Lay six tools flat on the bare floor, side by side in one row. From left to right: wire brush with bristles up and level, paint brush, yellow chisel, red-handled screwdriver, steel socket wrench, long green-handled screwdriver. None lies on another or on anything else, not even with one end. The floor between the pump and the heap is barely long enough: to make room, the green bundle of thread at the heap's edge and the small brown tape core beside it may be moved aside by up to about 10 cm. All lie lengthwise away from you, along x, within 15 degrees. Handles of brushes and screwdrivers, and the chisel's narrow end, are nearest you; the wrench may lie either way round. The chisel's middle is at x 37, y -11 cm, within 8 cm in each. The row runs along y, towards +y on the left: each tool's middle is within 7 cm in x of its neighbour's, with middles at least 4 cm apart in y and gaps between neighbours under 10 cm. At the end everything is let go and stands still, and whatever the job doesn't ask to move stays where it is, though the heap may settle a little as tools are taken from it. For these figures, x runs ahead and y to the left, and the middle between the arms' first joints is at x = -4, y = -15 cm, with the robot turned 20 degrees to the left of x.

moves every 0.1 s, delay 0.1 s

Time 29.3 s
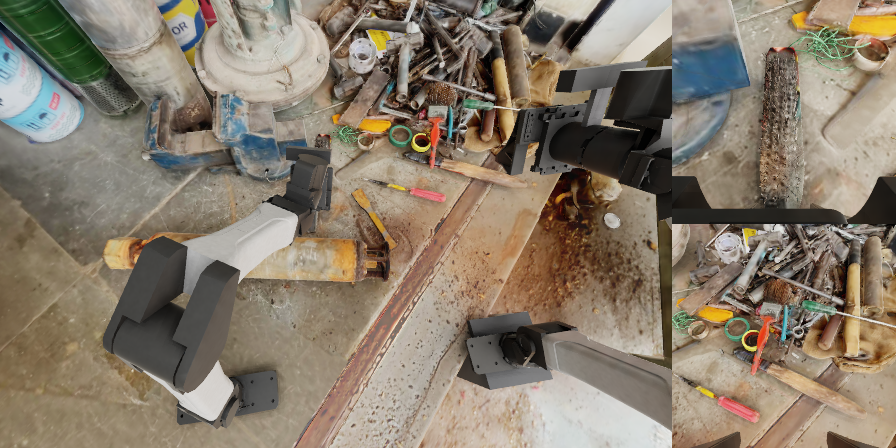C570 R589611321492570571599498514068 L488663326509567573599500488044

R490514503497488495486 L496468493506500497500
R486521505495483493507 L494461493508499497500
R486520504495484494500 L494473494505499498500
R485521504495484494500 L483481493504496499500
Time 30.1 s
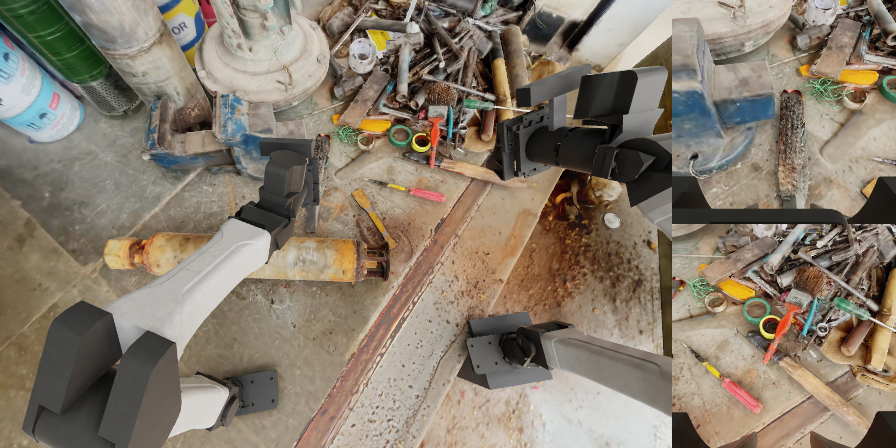C570 R584618323483576563592490537046 L481644323509555583600495492044

R485520504495482493500 L456486491503489499500
R488515503496486495500 L466494492501492500500
R487515504496485495500 L467494491501492500530
R486514504497484494500 L466495490501491500530
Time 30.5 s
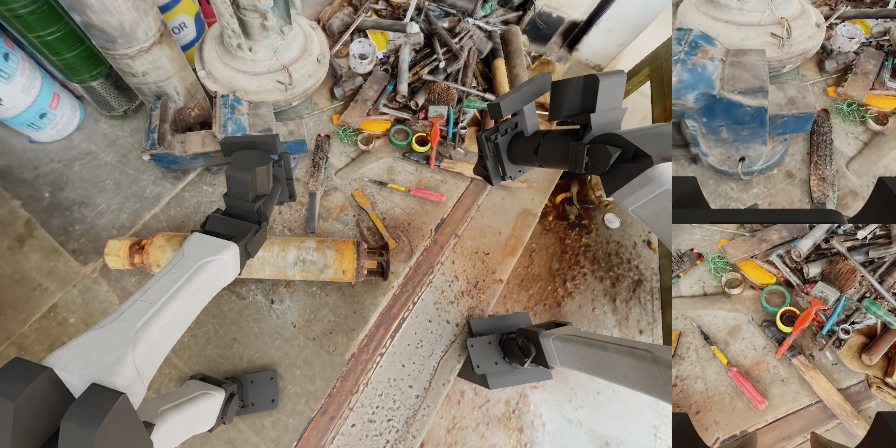C570 R580624324479580557585487550046 L470636321502550587600493501050

R485515504496483494500 L464494488501491500519
R484518504495481493500 L459489488503489500500
R484519504495480492500 L459488488503489499500
R486516503495482493500 L466493488502491500500
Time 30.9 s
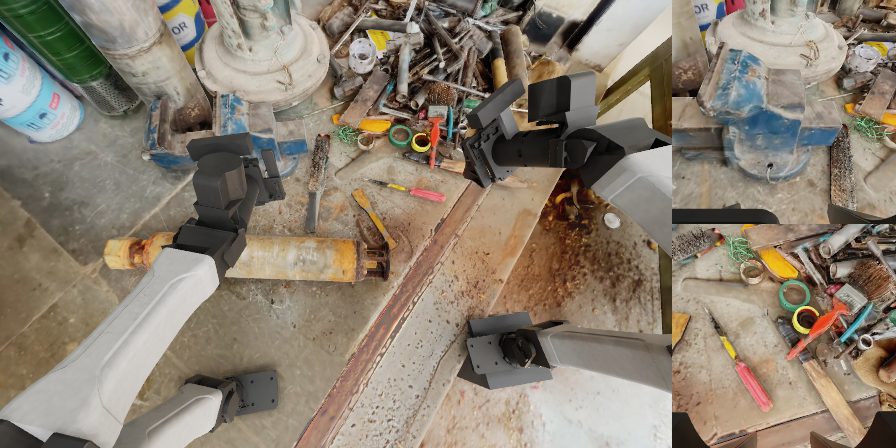C570 R577629325476583551576484563046 L460630319495544590599492509075

R484519503494480492500 L471497490501492500500
R483521503494478492500 L476501490500493500500
R480525504493475491500 L483507492498495500500
R479528502492474490500 L488509495497496500500
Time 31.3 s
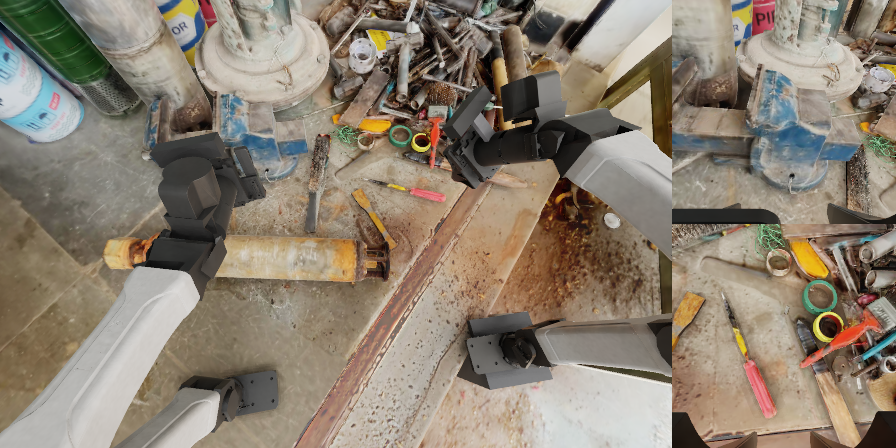C570 R572634328474587542561482577046 L452624316489539591598490516074

R480527502492476490500 L494512497496498500500
R481525502493479492500 L495513497496498500500
R487518501494485495500 L495513497496498500500
R489515501495489496500 L495513497496498500500
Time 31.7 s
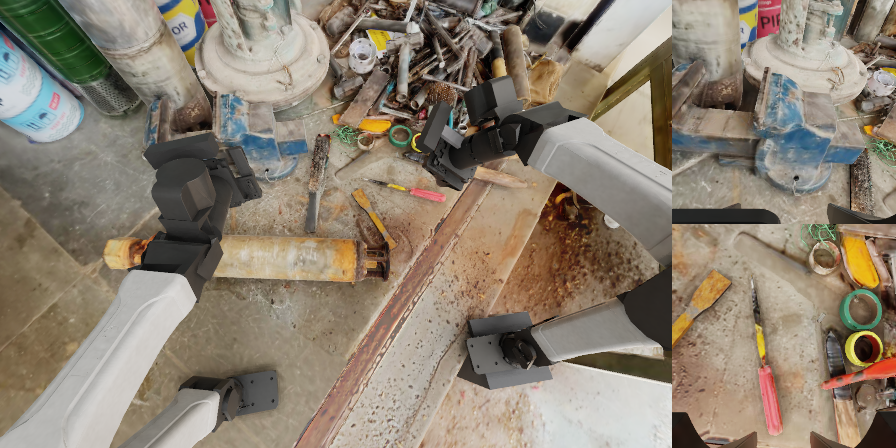C570 R565643330474592529540483590046 L450624316488539592598490517074

R491513501495492497500 L496513497496498500500
R489513501496493498500 L497512497496499500500
R491513500496494498500 L498510498497499500500
R492512499496495498500 L499508498497499500500
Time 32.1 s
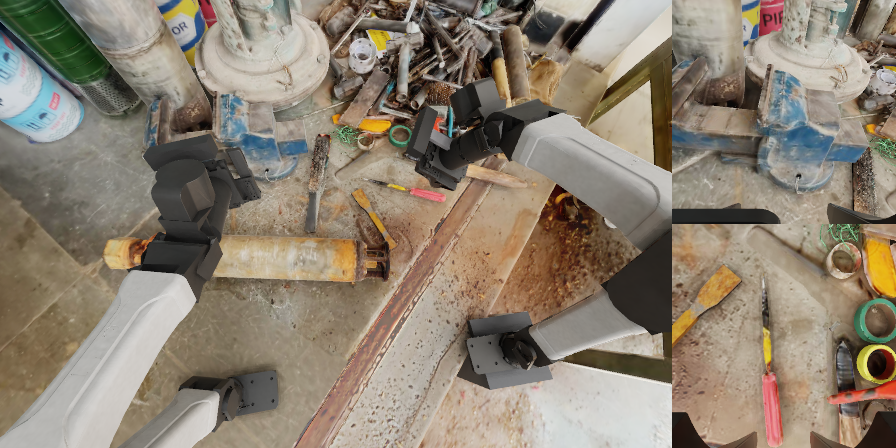C570 R563645330474593526535484592046 L450625316487539591598490518074

R492511500496496499500 L499507498
R492510501496497499500 L500504499
R492511501496497499500
R492511500496497499500
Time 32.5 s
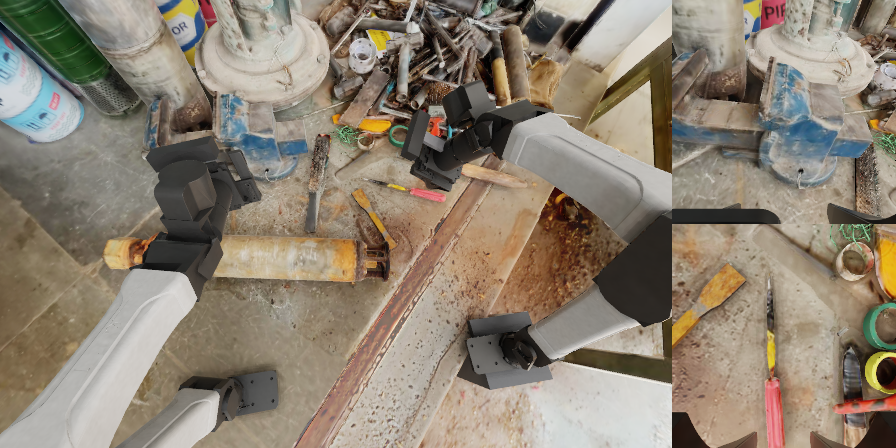C570 R562647331475594523532486594046 L449627315487542590598490519074

R494509499497497499500
R496507498497498500500
R497504498498498500500
R497504499
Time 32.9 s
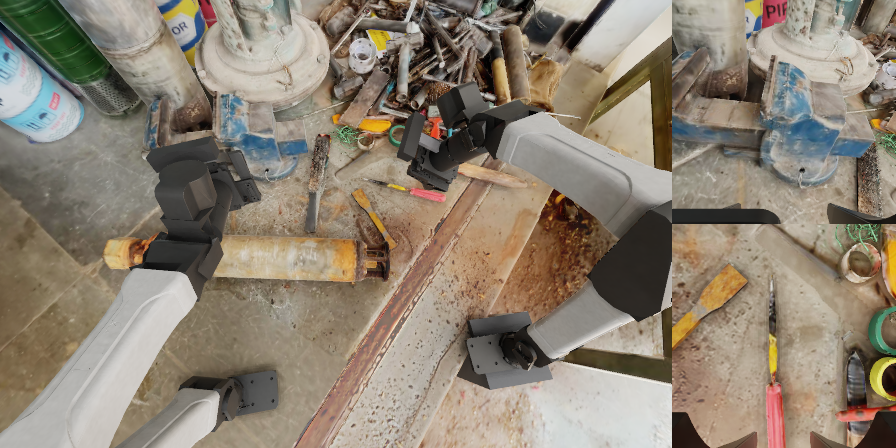C570 R560648331475594522531487594046 L449627315486542590598491519074

R497505499
R497505498
R498504499
R498503499
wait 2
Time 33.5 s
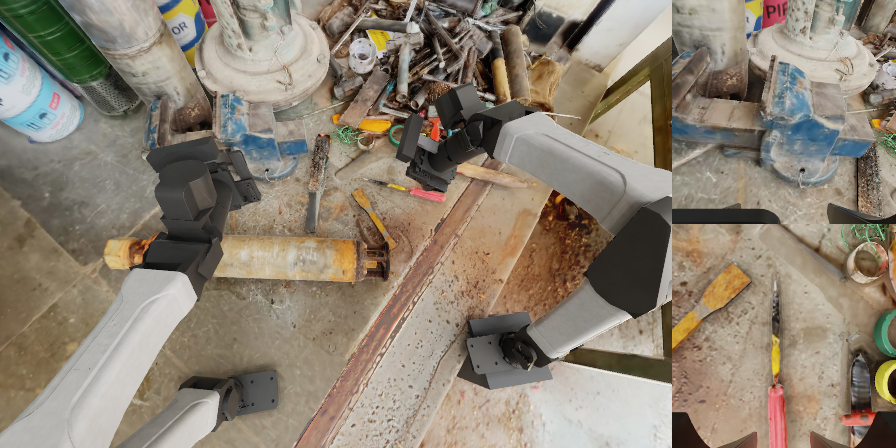C570 R560650331475595520530488595046 L449627315486542590598491519074

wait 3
R499509500498500499500
R497517500496500498500
R497523500494500497500
R498524499494500497500
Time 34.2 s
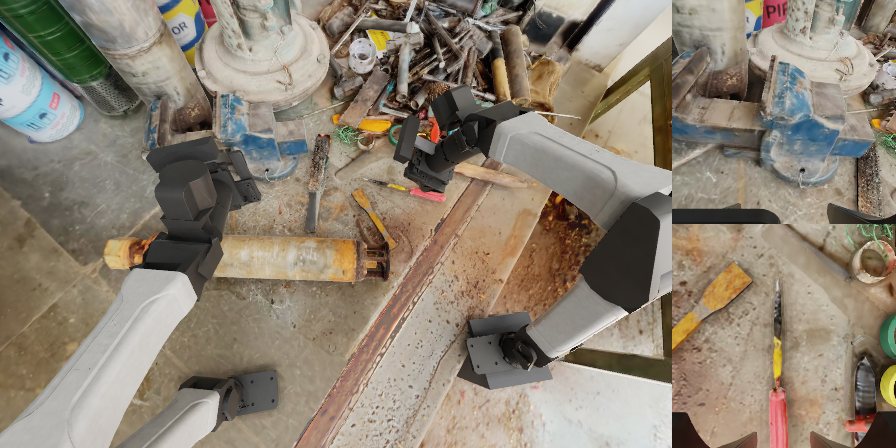C570 R559652331475595517529490595046 L449627315486542590598491519074

R499520500495500498500
R500516500497501498500
R500509501
R500509501499501499500
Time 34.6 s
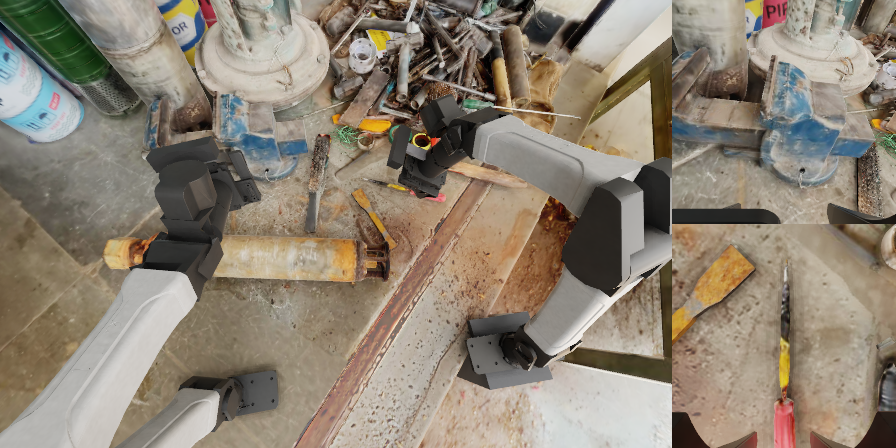C570 R559660330478597511528496596046 L449627315486542590598491519074

R500509502499501499500
R501511502498501499500
R500509502
R500507502
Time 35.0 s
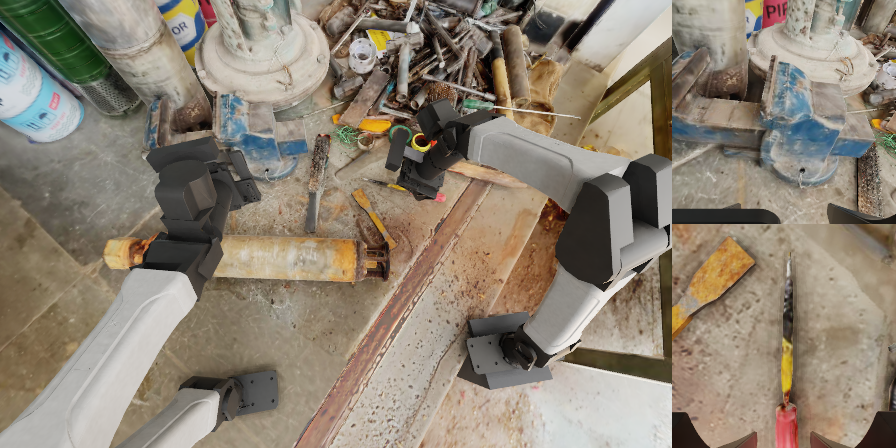C570 R559662330479597509528498596046 L449627315486542590598491519074

R500506502499501499500
R500508503
R500508502
R501506501
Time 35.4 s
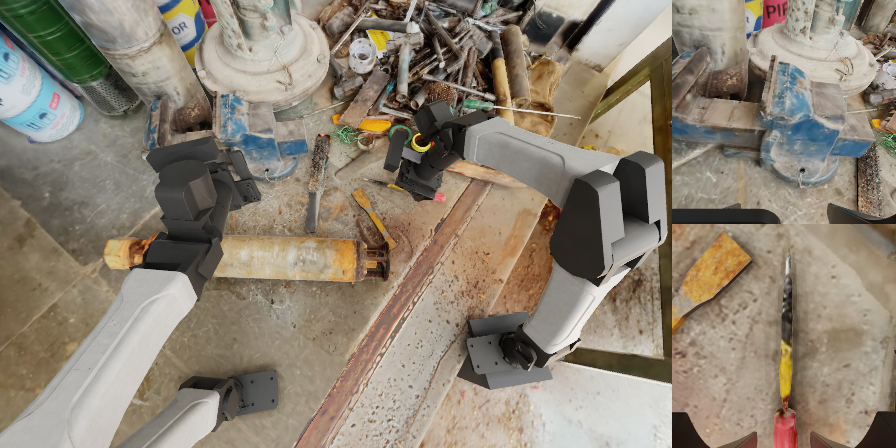C570 R558664331480598507528499596046 L449627315486542590598491519074

R501503501
R501502501
R501502501
R501502501
R501502501
R501502501
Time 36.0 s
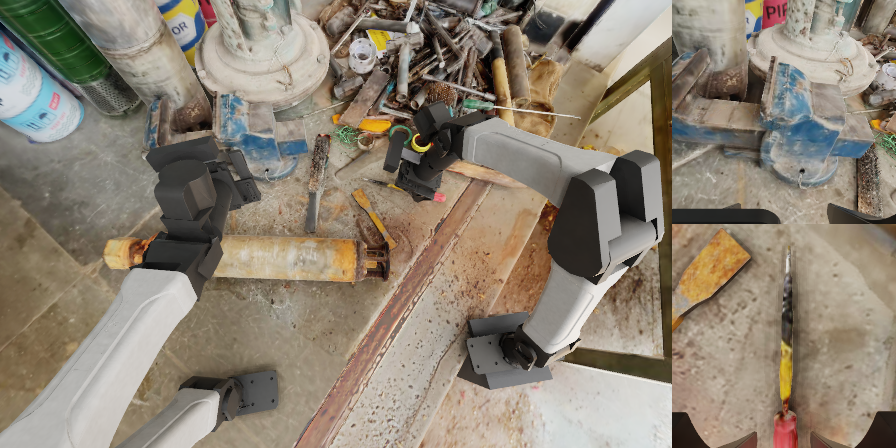C570 R558665331480598507528499596046 L449627315486542590598491519074

R502502500
R502502499
R502502498
R502502498
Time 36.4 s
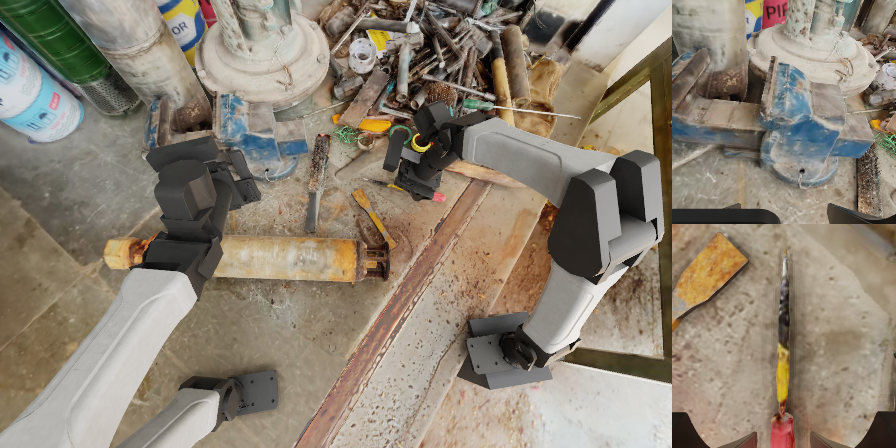C570 R558665331479597508528498596046 L449627315486542590598491519074

R502502498
R502501498
R501501499
hold
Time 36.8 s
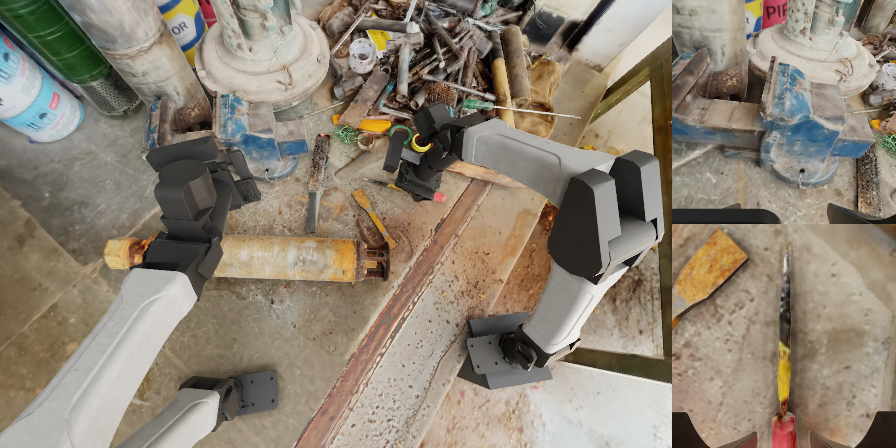C570 R558665331480598508529498596046 L449627315486542590598491519074

hold
hold
R500500500499500500460
R500500500499500500460
R500500500499500500468
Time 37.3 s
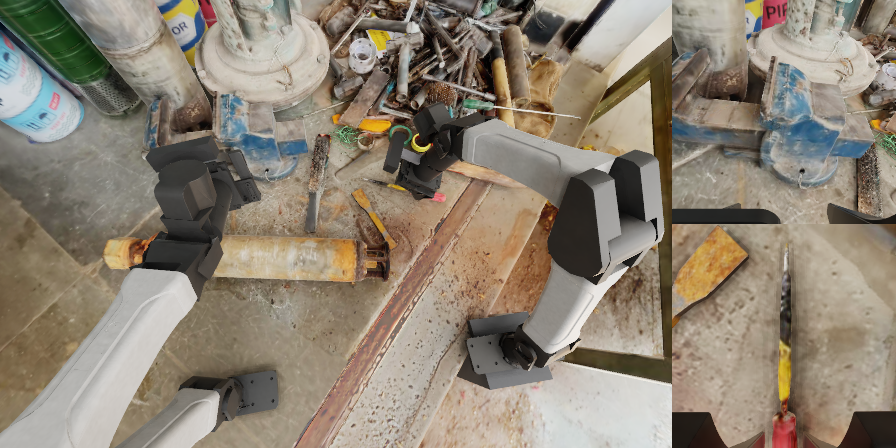C570 R559665331480598507529499596027 L449627315486542590598491519074

R500499500500500500480
R500499500500500500480
R500499500500500500480
R499489499502499501490
R498479497504499502490
R496468495507502504490
R494456494509506505490
R489455496510513506490
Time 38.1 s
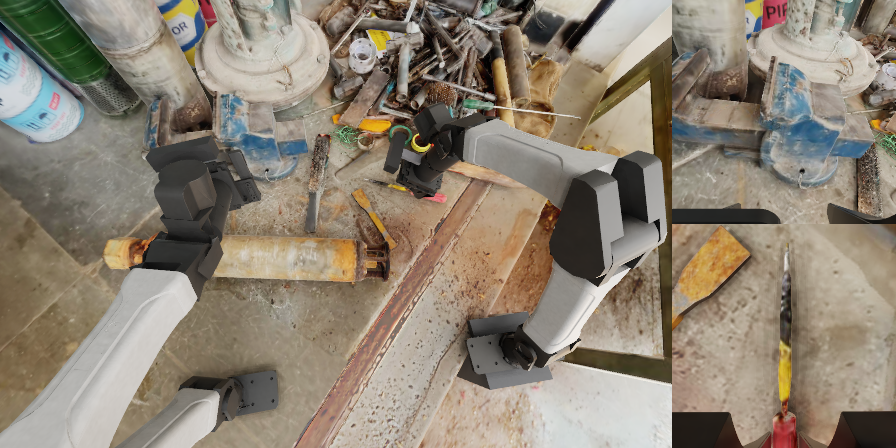C570 R559664330480598508530498595021 L449627315486542590598491519074

R486460501509519506490
R486474502506524505490
R487483504503526505490
R487484506503528505490
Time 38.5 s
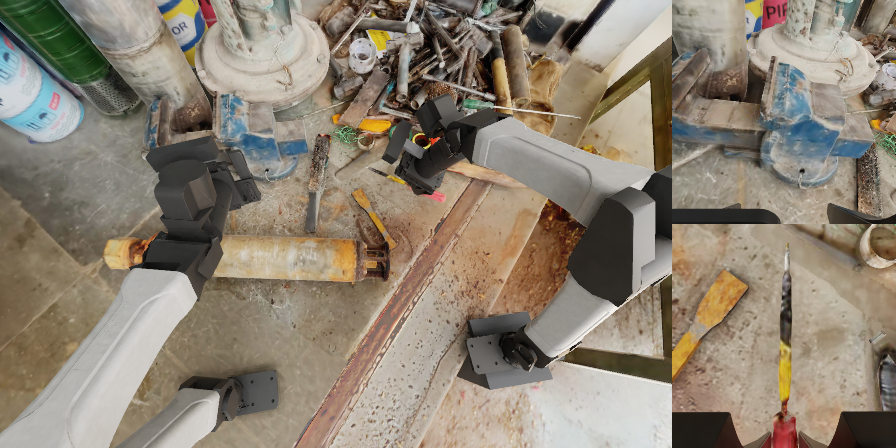C570 R555656328479597516548496588021 L449627315486542590598491519074

R486484509504528505490
R484484512504528505490
R483486513504528505490
R483489513503529505490
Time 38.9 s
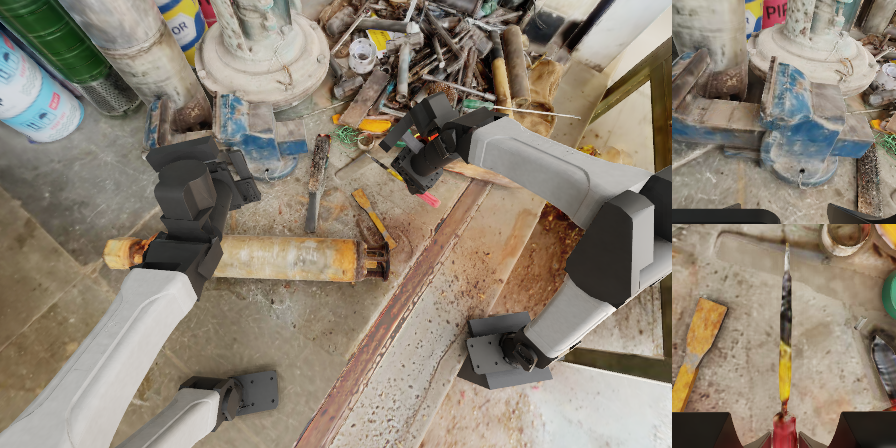C570 R552654327482596520567497574021 L449627315486542590598491519074

R484492511502529504490
R485494509502529504490
R485493508502529504490
R486492507501529504490
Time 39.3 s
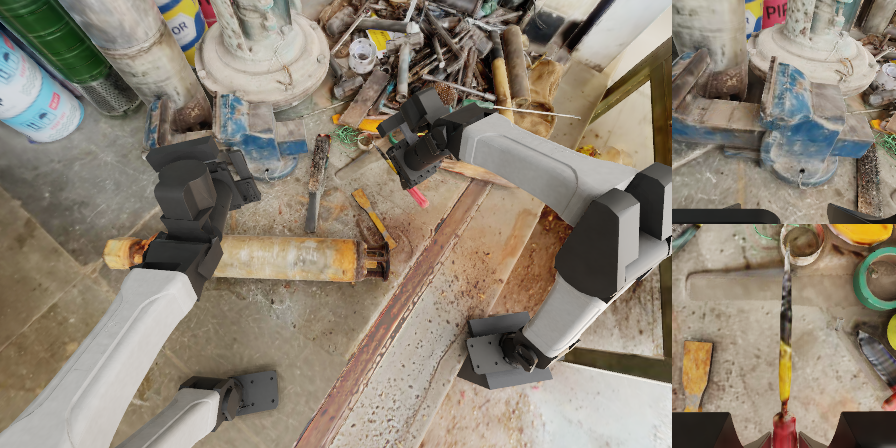C570 R548654329486596524584499554021 L449627315486542590598491519074

R486492508501529505490
R487492507501528504490
R488493505500528504490
R487494505499528504490
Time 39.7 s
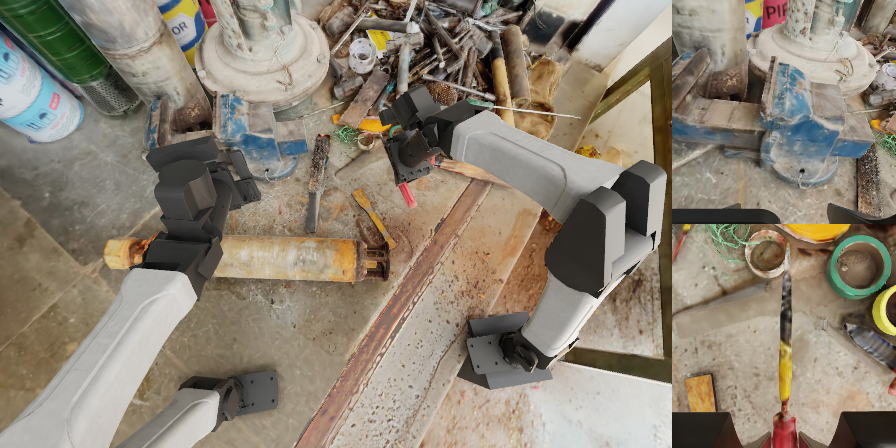C570 R544653330490596527596501529021 L449627315486542590598491519074

R486495505499529504490
R483499504499527503490
R481503503499525502490
R481511502498517500490
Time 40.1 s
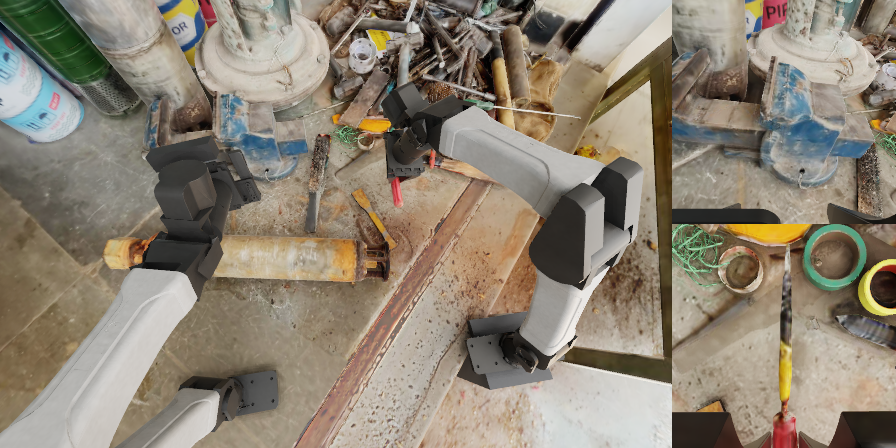C570 R539654331495596527600504503021 L449627315486542590598491519074

R483514501498509499490
R488513501498504499490
R494510501
R496506503500501499490
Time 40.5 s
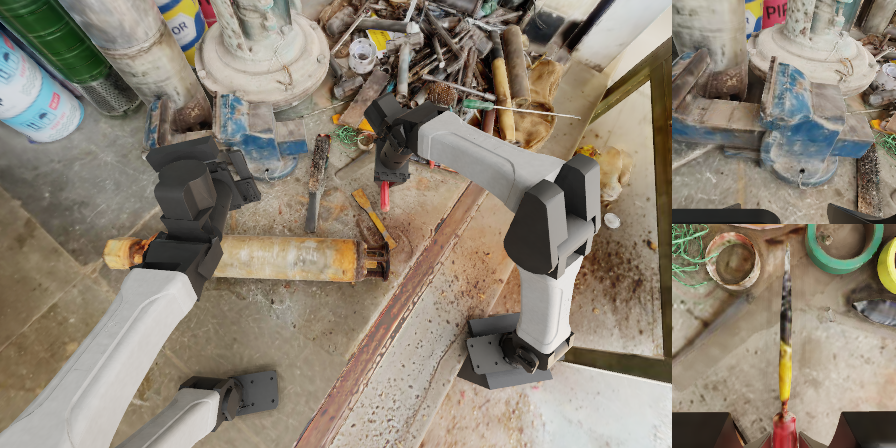C570 R535660331500597523600502494021 L449627315486542590598491519074

R496504504
R496502504501501500490
R496503503
R496502503501500500490
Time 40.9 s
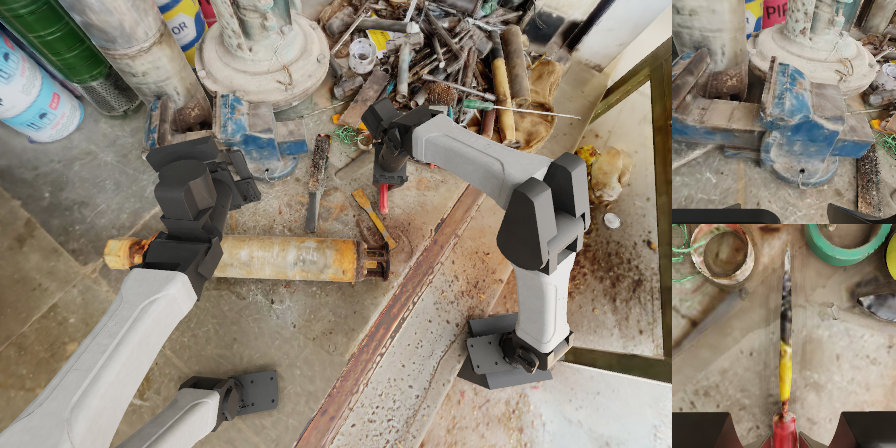C570 R535663330501598521600500493021 L449627315486542590598491519074

R496503504
R496504504500500500490
R496502504
R495498505
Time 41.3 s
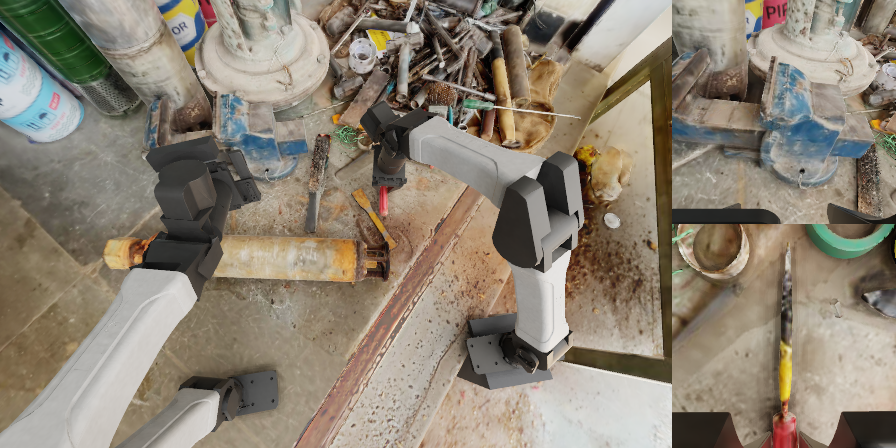C570 R535665330503598520600499492021 L449627315486542590598491519074

R496498504
R496498504
R496498504
R496498504
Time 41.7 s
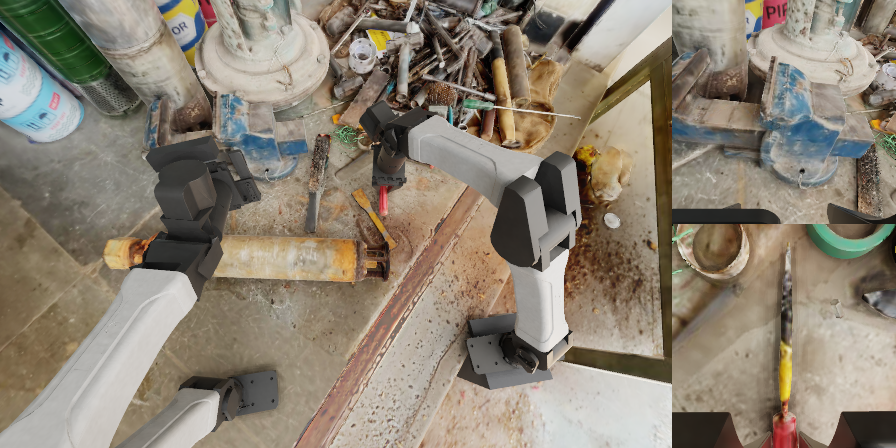C570 R535665330503598519600499492021 L449627315486542590598491519074

R496498504
R496498504
R496498504
R497498503
R498499502
hold
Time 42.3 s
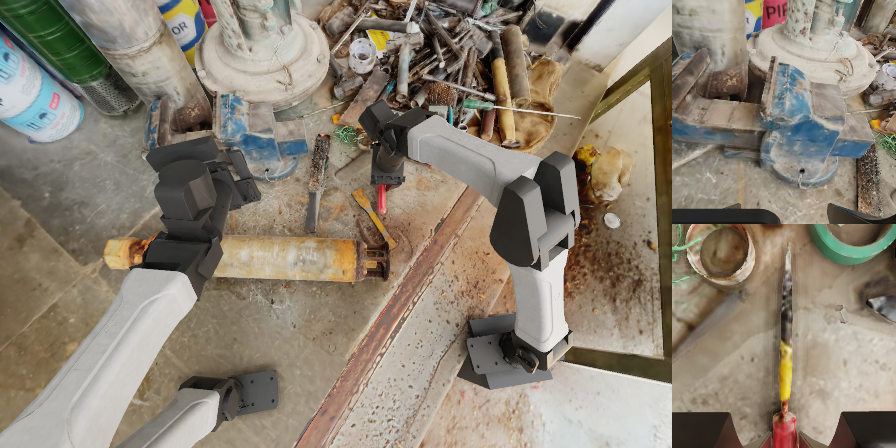C570 R534665331502598521600500492021 L449627315486542590598491519074

hold
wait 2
R501500499500500499514
R501500499500500499513
R501500499500500499512
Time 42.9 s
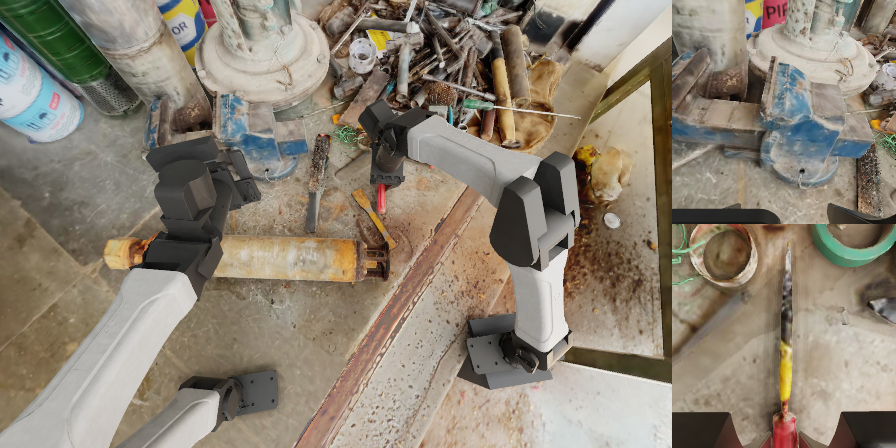C570 R533665332502598521600500492035 L449627315486542590598491519074

hold
R502500499
R502500499
hold
R501491498501500501500
R501482498503500502500
R500468496505498504500
R500454493507496506500
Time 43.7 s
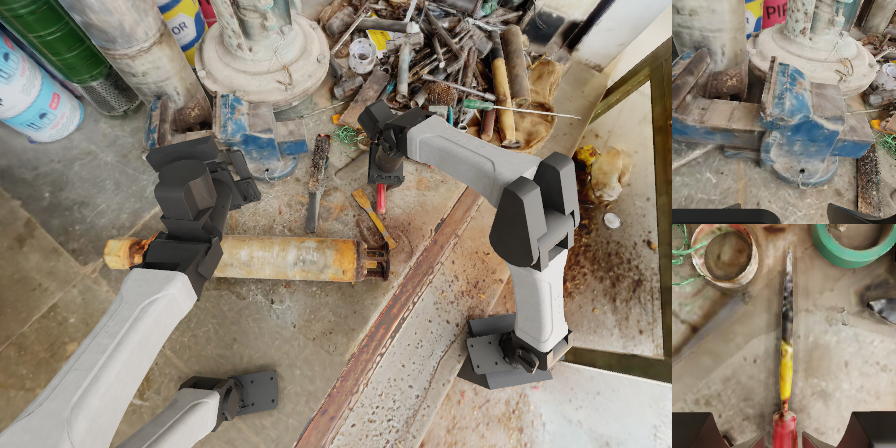C570 R534665332502598522600500492031 L449627315486542590598491519074

R498451486508490506507
R496454481508484506507
R495469475506478504500
R494482473504475502500
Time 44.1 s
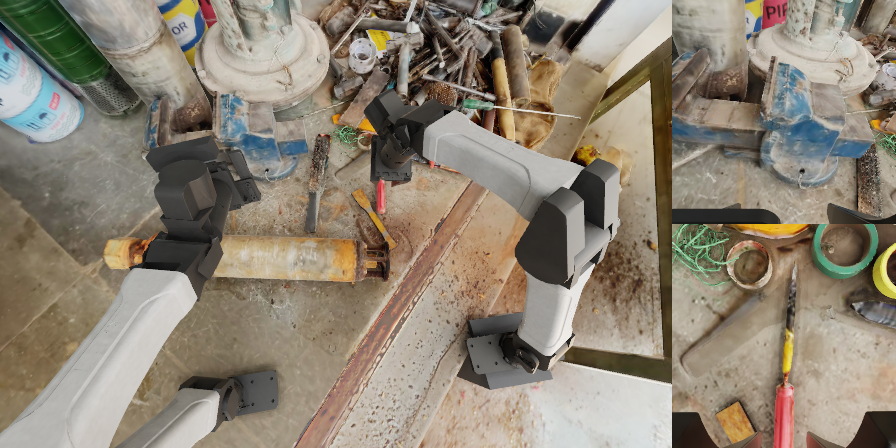C570 R534652327496596529600504502039 L449627315486542590598491519074

R494490472502473501500
R494490473502473501500
R494488473503474502500
R494486475503476503500
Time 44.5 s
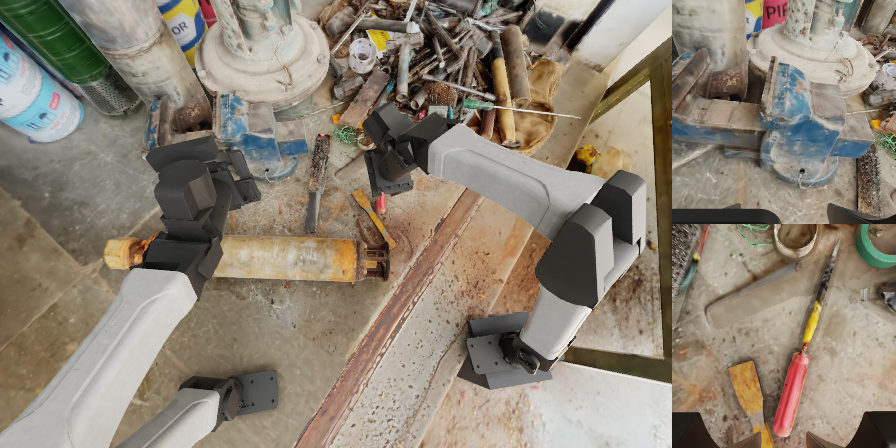C570 R533653320492596526597502523038 L449627315486542590598491519074

R495486482503482503500
R495489485502486503500
R497492486502489503500
R498494484501490502500
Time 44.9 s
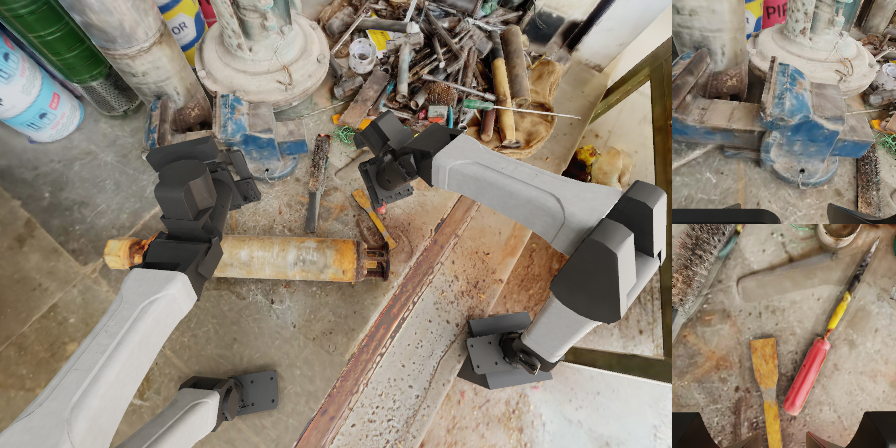C570 R532651314488596525592501539038 L449627315486542590598491519074

R498493486501492503500
R497492488501493503500
R498492489501494503500
R498492489501495503500
